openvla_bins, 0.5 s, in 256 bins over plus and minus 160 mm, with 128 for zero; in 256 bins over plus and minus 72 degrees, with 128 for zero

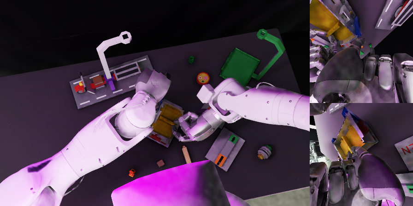R 64 71 989, -79 -10 60, 41 -81 41, 4, tips -43 -88 194, -42 -97 193, -28 -77 98, -6 -78 91, 12 -85 82. L 15 -48 976, 0 -2 100, 21 -98 -2, 30, tips -47 78 196, -47 117 196, -26 79 99, -6 81 93, 13 87 83. Camera 1059, 0 -30 -96

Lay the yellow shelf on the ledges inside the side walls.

128 131 139 128 128 128 0 128 128 128 128 128 128 128 128 128 128 128 128 128 128 128 128 128 128 128 128 128 77 128 128 128 128 128 128 128 128 128 128 128 128 128 128 128
